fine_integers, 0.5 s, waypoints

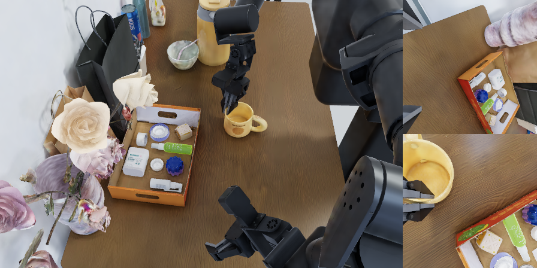R 250 -98 69, 17 29 -94, 87 -50 0, 8. L 263 359 151, 58 -40 -71, -57 -82 0, 106. Camera 275 698 950, 5 -61 -79, -100 -7 -1
24976,-9842,6893,-25442,-14688,-4358,758,26301,35852,15066,25868,-8063,10688,10580

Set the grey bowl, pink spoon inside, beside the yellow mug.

25138,-9620,6749,-25429,-14656,-4452,2970,26313,35867,15064,26037,-7962,10631,10549
